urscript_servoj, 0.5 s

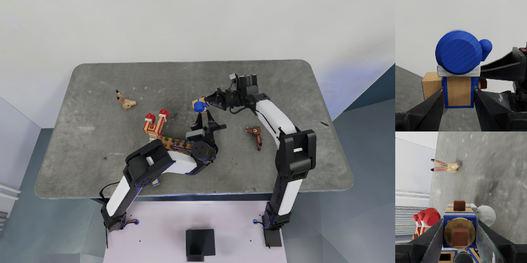R joints 14 110 87 -19 -52 36, 448 -55 192, 24 87 -42, 15 -46 -87, 31. L joints -59 128 66 85 -61 -6, 389 -37 192, 99 7 14, 0 -89 45, 31. Camera -90 -9 918, 48 0 -88, 0 -100 0
servoj([0.2443, 1.9226, 1.5137, -0.3295, -0.9109, 0.6341]) # right
rq_move(165) # right
servoj([-1.0337, 2.2406, 1.1460, 1.4914, -1.0720, -0.1009]) # left
rq_move(165) # left

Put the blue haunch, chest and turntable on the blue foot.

servoj([0.2363, 1.9091, 1.4831, -0.2457, -0.9349, 0.7101]) # right
rq_move(255) # right
servoj([-1.0126, 2.2517, 1.1686, 1.4419, -1.0444, -0.1124]) # left
rq_move(255) # left
